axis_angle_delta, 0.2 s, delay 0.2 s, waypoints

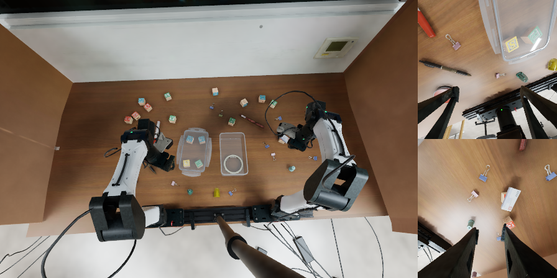R 283 -346 127, 0 1 -100, 83 -56 0, 36. L 217 230 127, -9 -12 -99, -40 -90 14, 95. Camera 15 41 918, 36 -2 -93, -5 -100 0

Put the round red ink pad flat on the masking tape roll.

right position: 0.0 0.0 0.0; rotation: -0.66 -0.49 -0.57 0.2; gripper: 3.5
left position: -1.7 6.7 0.6; rotation: 0.29 0.12 0.95 11.9; gripper: 9.6
